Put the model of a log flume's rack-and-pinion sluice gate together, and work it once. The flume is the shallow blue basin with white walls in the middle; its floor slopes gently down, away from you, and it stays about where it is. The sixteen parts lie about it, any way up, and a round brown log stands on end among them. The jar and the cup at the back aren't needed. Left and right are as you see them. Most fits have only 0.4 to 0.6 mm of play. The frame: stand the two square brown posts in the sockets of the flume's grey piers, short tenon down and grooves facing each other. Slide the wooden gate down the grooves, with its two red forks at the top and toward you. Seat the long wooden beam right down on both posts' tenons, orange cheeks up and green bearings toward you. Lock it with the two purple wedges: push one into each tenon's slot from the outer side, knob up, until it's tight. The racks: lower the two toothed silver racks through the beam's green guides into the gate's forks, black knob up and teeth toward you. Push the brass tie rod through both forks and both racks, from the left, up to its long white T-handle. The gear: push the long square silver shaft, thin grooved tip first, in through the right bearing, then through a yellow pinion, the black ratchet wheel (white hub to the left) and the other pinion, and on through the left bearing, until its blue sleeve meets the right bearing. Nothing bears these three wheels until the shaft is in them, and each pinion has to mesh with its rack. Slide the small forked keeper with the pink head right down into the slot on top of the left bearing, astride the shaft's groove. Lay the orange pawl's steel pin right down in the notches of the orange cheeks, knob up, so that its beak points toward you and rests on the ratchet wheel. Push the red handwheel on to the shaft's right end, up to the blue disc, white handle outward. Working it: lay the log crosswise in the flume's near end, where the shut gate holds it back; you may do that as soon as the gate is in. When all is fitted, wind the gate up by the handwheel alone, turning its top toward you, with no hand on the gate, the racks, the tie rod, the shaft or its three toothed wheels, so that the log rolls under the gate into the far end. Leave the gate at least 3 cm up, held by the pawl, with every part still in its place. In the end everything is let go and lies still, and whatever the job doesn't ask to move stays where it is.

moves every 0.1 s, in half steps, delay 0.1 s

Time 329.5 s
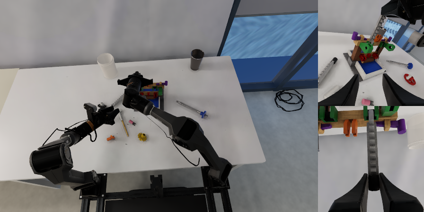C561 R467683397500548588400500500018 L439705360564527572576463446040

R503504500
hold
R501496499
R501492499
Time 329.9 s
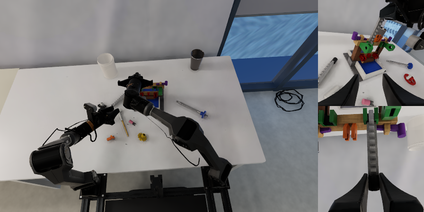C561 R467685397500548588400500500018 L439705360564527572576463446040

R501490499
R501492499
R501494499
hold
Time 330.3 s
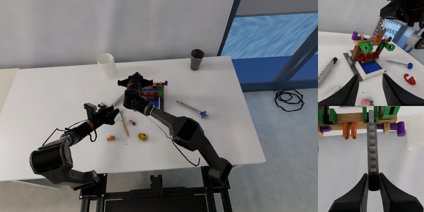C561 R467684397500547588400499500018 L439705360564527572576463446040

hold
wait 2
R501506501
R501510501
R501512501
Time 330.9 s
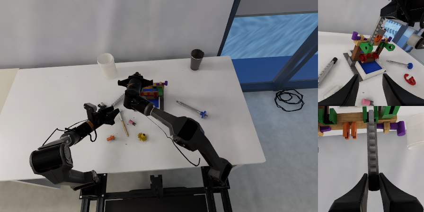C561 R467685397500547588400499500018 L439705360564527572576463446040

R501512501499502499490
R503510503
R503510503
R501520501
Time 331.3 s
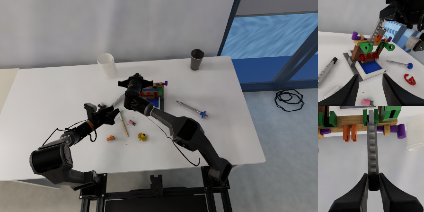C561 R467686397500547588400499500018 L439705360564527572576463446040

R500528503
R500542503
R498546504
R498540504
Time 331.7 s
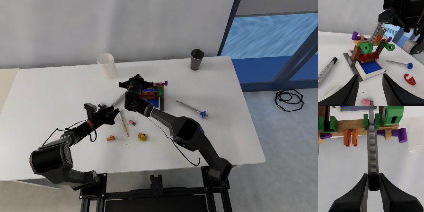C561 R468689397500547588400499501018 L439705360564527572576463446040

R498536504
R500534503
R500536503
R498536504
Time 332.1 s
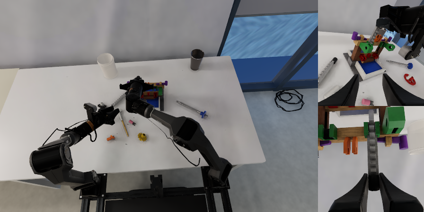C561 R468693397500547588400499501018 L439705360564527572576463446040

R498532504
R500536503
R500542503
R497544503
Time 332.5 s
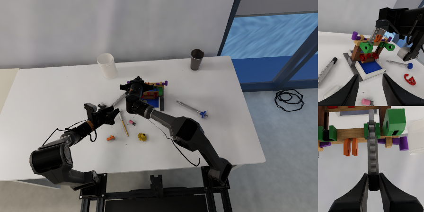C561 R468693397500545589400499501018 L439705360564527572576463446040

R498544504493500498490
R499544501493500498490
R499544501493500498490
R499542501493500498490
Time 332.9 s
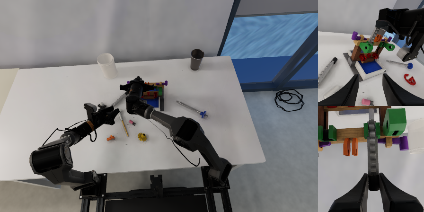C561 R468693397500545590400499501018 L439705360564527572576463446040

R497542503493500498490
R497544503493500498490
R499540501493500498490
R499536501493500498490
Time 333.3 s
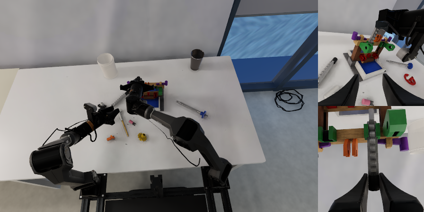C561 R468696397500546589400499500018 L439705360564527572576463446040

R500520500
R501488499
R501478499
R501478499
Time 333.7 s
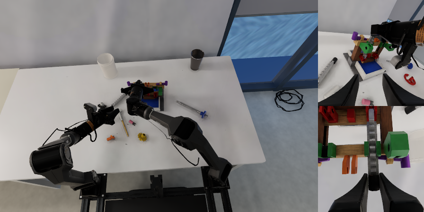C561 R468701398500548588400500500018 L439705360564527572576463446040

R501480499
R501482499
R501482499
R500482500
R503484500
R503484500
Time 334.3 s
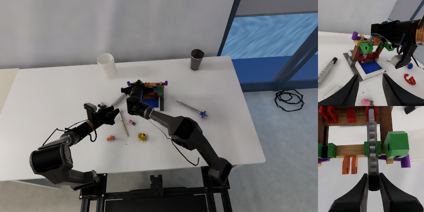C561 R468701398500549587400500500018 L439705360564527572576463446040

R501486499
R500488500
R500488500
R500490500
R499492501
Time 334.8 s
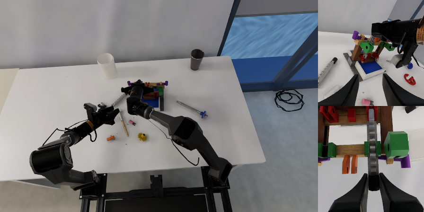C561 R468701398501549587400500501018 L439705360564527572576463446040

R497492500
R497492500
R497494500
hold
R499516501
R499520501
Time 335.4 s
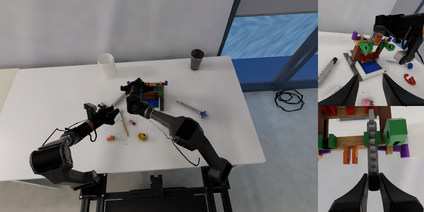C561 R468697397500547588400498501018 L439705360564527572576463446040

R499520501
R500526503
R501532504499502496490
R503534503
R503534503500502497490
R501540501
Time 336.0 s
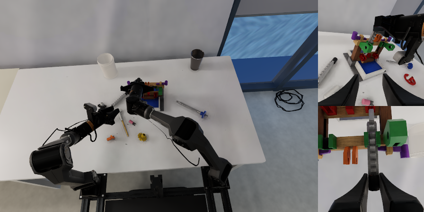C561 R468697398500546589400499501018 L439705360564527572576463446040

R501546501
R501548501
R500552500493502498490
R500558500492500500490
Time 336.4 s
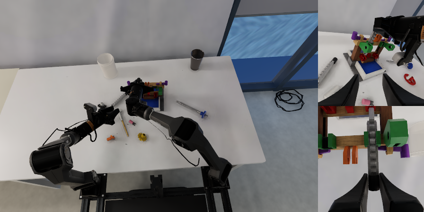C561 R468697397501544590400499501018 L439705360564527572576463446040

R500562500490500498490
R500562500490500498490
R500560500490500498490
R499558499490500498490
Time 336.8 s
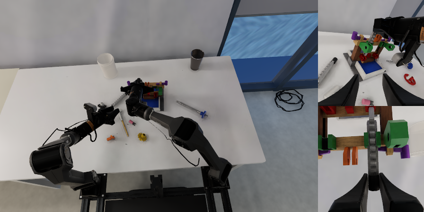C561 R468698398501544590400499501018 L439705360564527572576463446040

R500546500493500498490
R500530500
R500526500
R500524500
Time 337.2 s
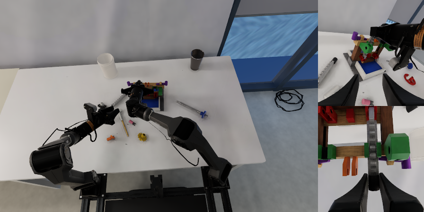C561 R468702397501545589400500501018 L439705360564527572576463446040

R500522500
R500518500
R501514499
R501510499
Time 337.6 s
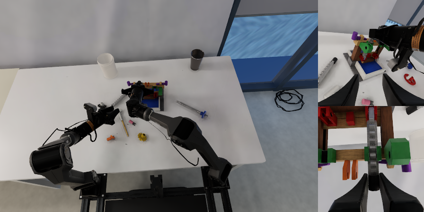C561 R468704398501546589400499501018 L439705360564527572576463446040

R501506499
R501504499
R501504499
R501504499
R501504499
R501504499
R501504499
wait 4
R501496499
R501488499500500500490
R501488499503500500490
R501488499
R501488499
R500490500
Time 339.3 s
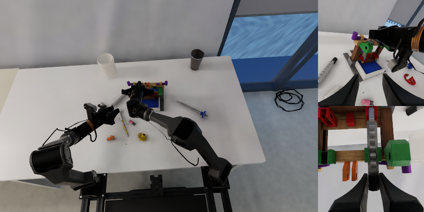C561 R468704398500546589400499501018 L439705360564527572576463446040

R500490500504500499490
R501488501
R501490501506502500490
R501490501
R503490500
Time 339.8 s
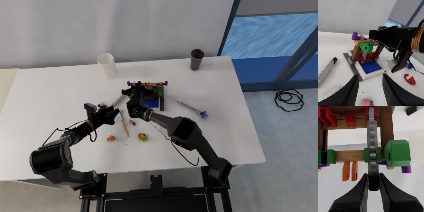C561 R468704397500545589400499501018 L439705360564527572576463446040

R501490501
R500496500
R499502501
R499506501
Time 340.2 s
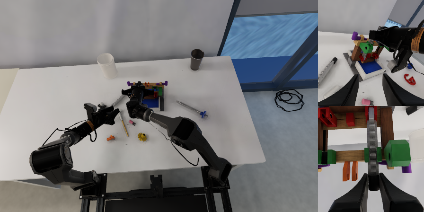C561 R468704397501545590400499501018 L439705360564527572576463446040

R499506501
R499506501
R499506501
R499506501
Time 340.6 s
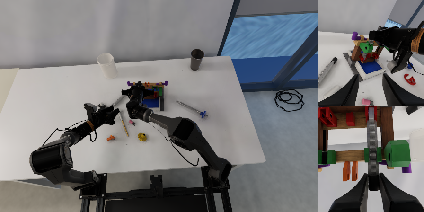C561 R468704397501544590400499501018 L439705360564527572576463446040

R499506501
R499506501
R499506501
R499506501
R499506501
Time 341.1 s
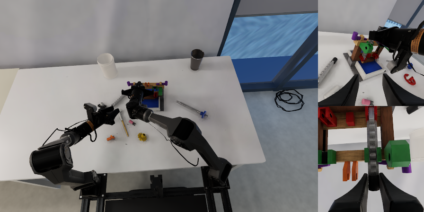C561 R468704397501543590400499502018 L439705360564527572576463446040

R497504500
R497504500
R497504500
R497504500
R497504500
hold
R500502500500498500514 L479504527505490512500
R500502500500498500510 L460508554508482525500
R501492483500500500507 L422512593512470543500
R503464465 L397514621512460556500
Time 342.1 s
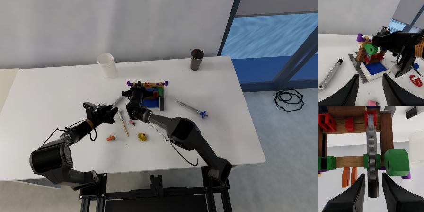C561 R467707397501545589400500501027 L436705364558529576581470450040

R507446454 L378518627506454564495
R505440445 L368520623500452567495
R528426451497512511500 L366524608489454566495
R555414456490524522500 L370528597481454565500
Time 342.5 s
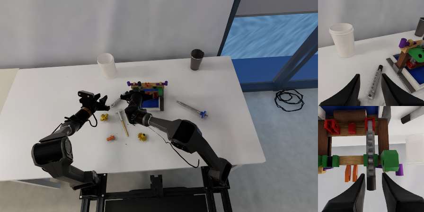C561 R466705390500546589400500500027 L417707384526540588595503470035

R582418472484536536500 L385538575465460560500
R603430486478544544500 L400546556453466555500
R609446497474548549500 L432548531450474540500
R581460498481536536500 L472546511452490524500
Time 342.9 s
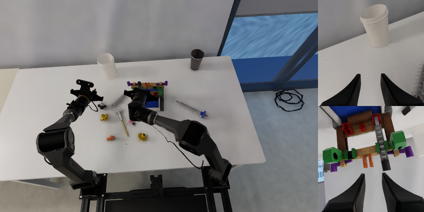C561 R478696386507557582405480522027 L397713397488561579593534488033

R575462495481534536500 L500552500442498516500
R576462489479536543500 L543558491433514503500
R582456484474542552500 L576562480425526494500
R582454481474546558500 L608556468429540483500
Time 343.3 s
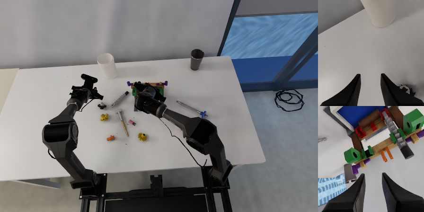C561 R488695385509568573415467541027 L398719397484579560591536477033

R574456475474546558500 L626546461433548476500
R563458468474544558505 L633542462446552473500
R556460464474542558505 L634542467455554470500
R548460460472540559505 L595548480470538478500
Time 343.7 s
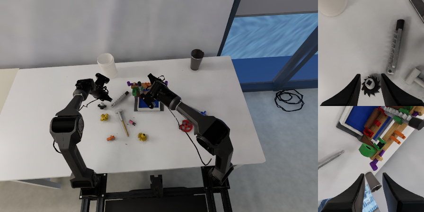C561 R499691382504580559442454567030 L416726392506595531584512447033

R541460458474540561500 L557550492484522488500
R534458457474540561500 L527536497493510495500
R527456455474540561500 L513520502
R520452456474540561500 L508508503
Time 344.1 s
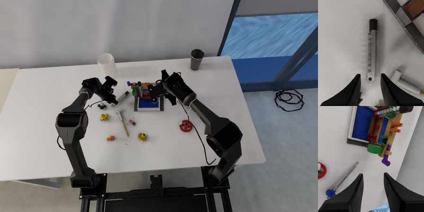C561 R505689377490588546475453585033 L425732391516596521577501437033

R515452457474540561500 L508508500
R511448458475538562500 L508508500
R507446459475538562500 L508508500
R501440462475538562500 L506506500
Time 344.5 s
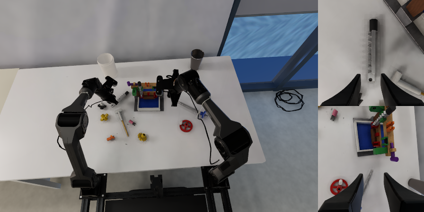C561 R507685372471589536511465593033 L425732391516596521577501436033

R495438467478536562500 L504502502
R483450478480532558500
R474464489483530556500
R470482500492520536500
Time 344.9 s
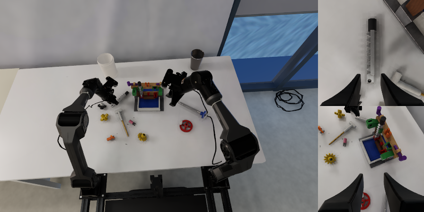C561 R506680368452582530539489592033 L426733391517597520577500436033

R471494507502510520500
R484490506508502509500
R490486504508500506500
R494482500507498505500
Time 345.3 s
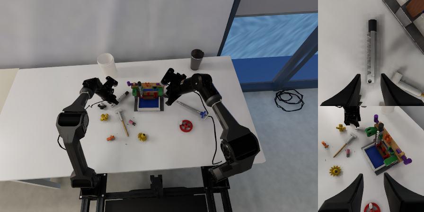C561 R503682369446578532547497588033 L426733391517596521577501436033

R496480498505498503500
R497482497505498503500
R497482497505498503500
R497482497505498503500
R497484497507498502500
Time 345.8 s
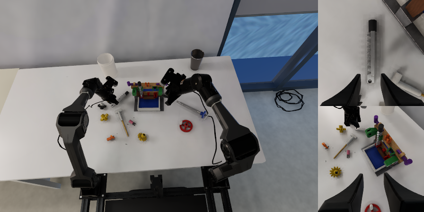C561 R502682369445577532547497588033 L426733391517596521577501436033

R499484499
R499488499
R501494499
hold
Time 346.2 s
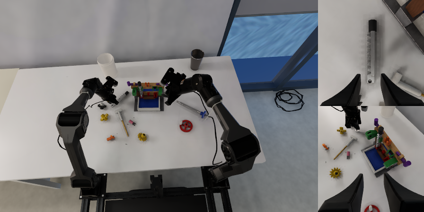C561 R502680369444576533546496588033 L426733391517596521577501436033

hold
hold
hold
L504516502
L507532507
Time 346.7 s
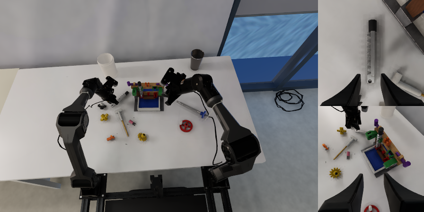C561 R502680369444576533546495589033 L426733391517596521577501436033

L509546510
L510552515
L508546515
L505538512
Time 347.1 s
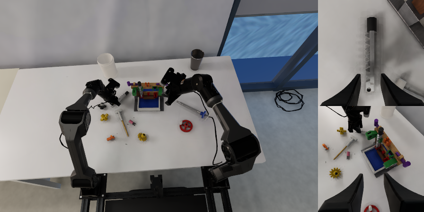C561 R502680369444576533546495589033 L427740392517597519576500436033

L502522509
L501512504
L500506503
hold
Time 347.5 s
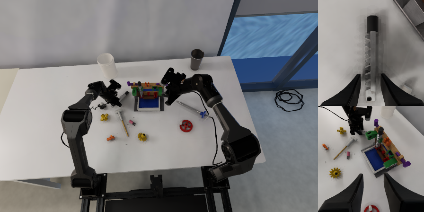C561 R502680369444576533546495589033 L428743393517597520576500436033

hold
hold
L500502500500498500466
L500504497500498500466
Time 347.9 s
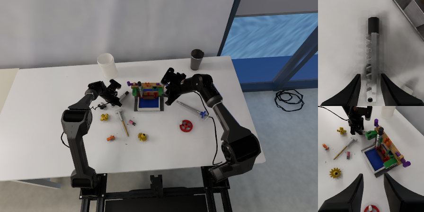C561 R502680369444576533546495589033 L428743394517596521577501436026

L500504497500498500481
L500504497500500500484
L500502497500500500484
L500502497499500501484
